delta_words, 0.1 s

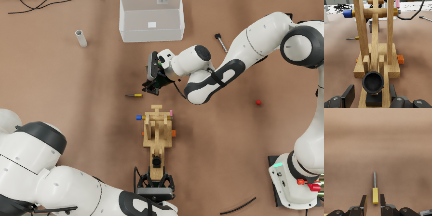R -88 1063 598, -67 74 4, 4 -2 100, 23. L -32 1068 227, 1 43 90, 100 0 -1, 55. Camera 1154, -1 91 42, 100 1 0

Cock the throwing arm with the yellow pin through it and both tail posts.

R left 3 down 16 away 1 tipnear 1 tipright 1 open 1 L left 1 up 1 tipaway 0 close 1
